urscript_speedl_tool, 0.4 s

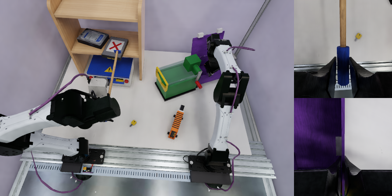R 386 781 644, 43 89 15, 33 0 -94, 4. L -155 618 321, 11 68 72, 99 -6 -10, 21. Camera 888, 2 85 52, 100 -2 0

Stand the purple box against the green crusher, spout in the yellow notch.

speedl(in_tool([0.001, 0.000, 0.001, 0.00, -0.01, 0.00]), a=5) # right
rq_move(255) # right
speedl(in_tool([0.001, -0.002, -0.001, 0.00, 0.01, 0.01]), a=5) # left
rq_move(255) # left
